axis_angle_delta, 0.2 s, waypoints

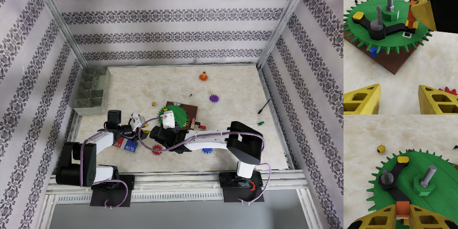R 261 40 117, 85 12 -51, 16 -99 4, 11. L 244 144 84, 29 -84 -46, -93 -37 9, 36. Camera -177 22 957, 50 0 -87, -2 -100 -1

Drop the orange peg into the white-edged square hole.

right position: 0.2 0.4 0.2; rotation: 0.94 -0.26 -0.24 2.1; gripper: 0.0
left position: 0.0 0.0 0.0; gripper: 3.5
